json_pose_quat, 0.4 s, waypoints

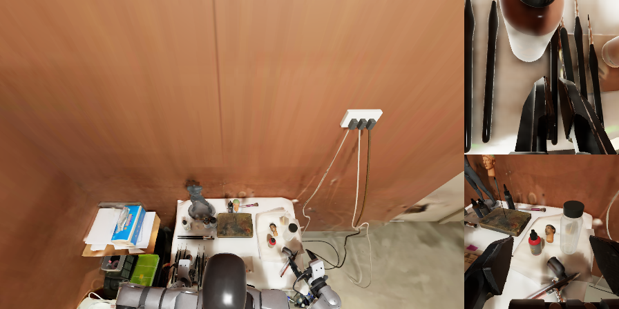R 171 -281 184, 90 37 -25, 37 -93 -6, 80. L 144 176 17, 61 -19 -77, -6 -98 20, 10. Camera -54 -10 1087, 65 1 -76, 1 -100 0
{"right": {"position": [0.171, -0.281, 0.184], "rotation": [0.138, -0.779, -0.130, -0.597], "gripper": 0.080}, "left": {"position": [0.144, 0.176, 0.017], "rotation": [0.103, 0.941, 0.004, 0.323], "gripper": 0.010}}

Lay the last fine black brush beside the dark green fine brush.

{"right": {"rotation": [0.138, -0.779, -0.130, -0.598]}, "left": {"position": [0.131, 0.175, 0.042], "rotation": [0.137, 0.944, -0.027, 0.300], "gripper": 0.022}}
